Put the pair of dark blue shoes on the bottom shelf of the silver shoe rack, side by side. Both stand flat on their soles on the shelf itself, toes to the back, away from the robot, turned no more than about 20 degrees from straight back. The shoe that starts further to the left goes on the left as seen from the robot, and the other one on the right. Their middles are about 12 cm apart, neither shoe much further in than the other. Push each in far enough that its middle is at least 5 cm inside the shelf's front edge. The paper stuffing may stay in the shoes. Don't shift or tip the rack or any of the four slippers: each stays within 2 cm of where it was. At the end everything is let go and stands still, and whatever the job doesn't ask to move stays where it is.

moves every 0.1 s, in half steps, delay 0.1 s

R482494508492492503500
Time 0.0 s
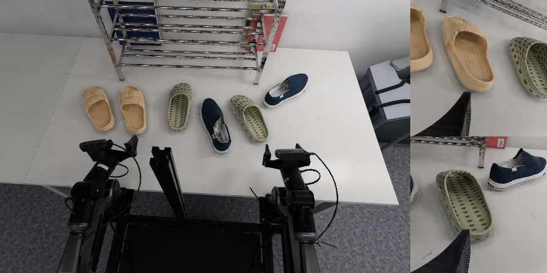C562 R569692339501537593600493502100 L430691343518538591593463497100

R466490514486484507500
R432492529481468514500
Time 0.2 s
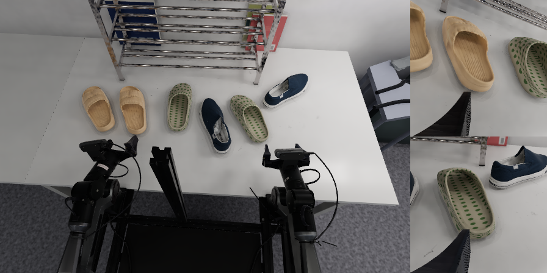C562 R567693340497542591600495505100 L430691343518538591593463497100

R410494541484460519500
R385504548487456521500
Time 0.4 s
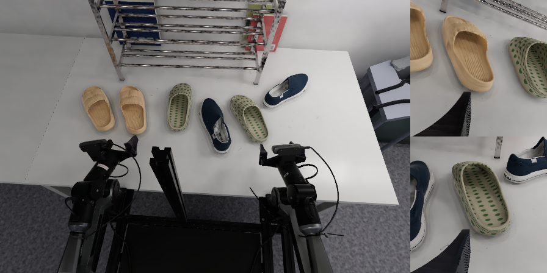C562 R558694343481549585598502521100 L430691343518538591593463497100

R374510550491458522500
R371512542495466517500
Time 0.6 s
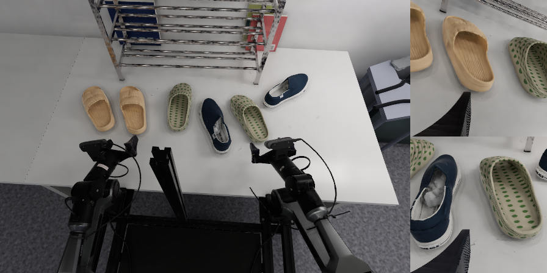C562 R550696345470551580595507531100 L430691343518538591593463497100

R380508535498476514500
R420504526501490507500
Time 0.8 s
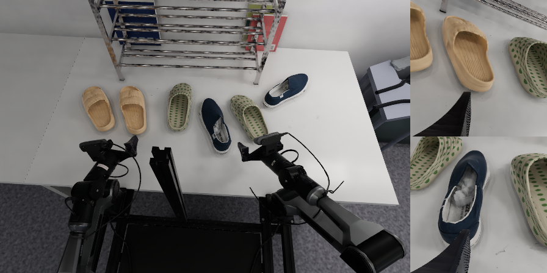C562 R537698348457552574590514542100 L430691343518538591593463497100

R431510522501502498500
R423518519500504494500
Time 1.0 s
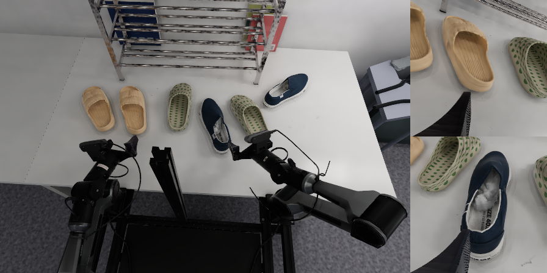C562 R533699348456552574589515542100 L430691343518538591593463497100

R430520517501506492500
R448518518503508493500
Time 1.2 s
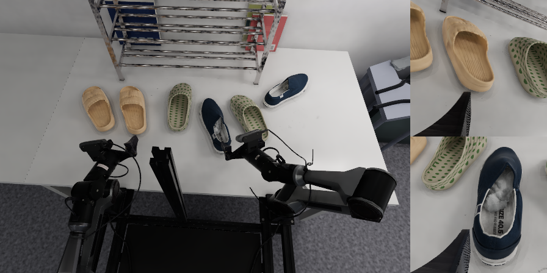C562 R525702349459555573590512542100 L430691343518538591593463497100

R473512513504506495500
R487502510503506499500
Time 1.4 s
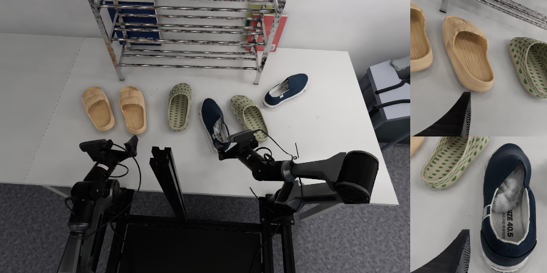C562 R523703350461555574591510540100 L430691343518538591593463497100

R495498507
R498498506
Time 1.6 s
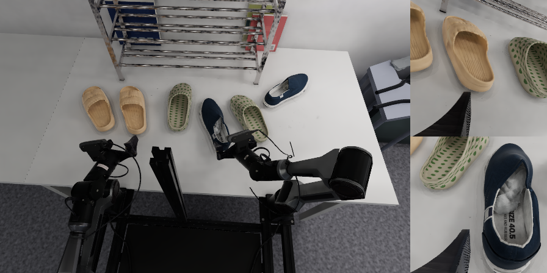C562 R523703350461555574591511539100 L430691343518538591593463497100

R498498506
R498496506
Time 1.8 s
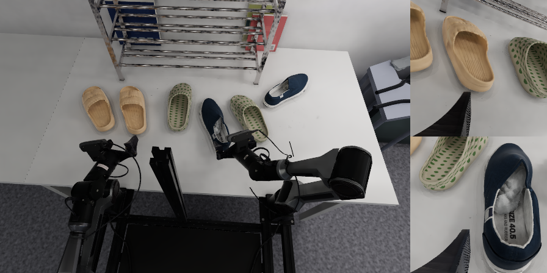C562 R523703350462555574591511539100 L430691343518538591593463497100

R498496504
hold
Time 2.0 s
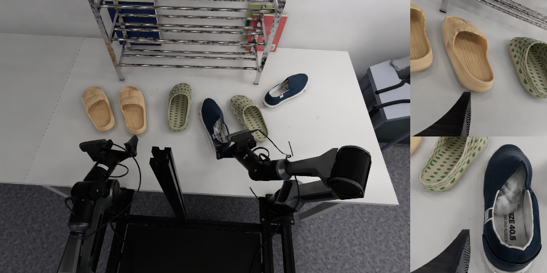C562 R522703351462554575592511539100 L430691343518538591593463497100

hold
hold
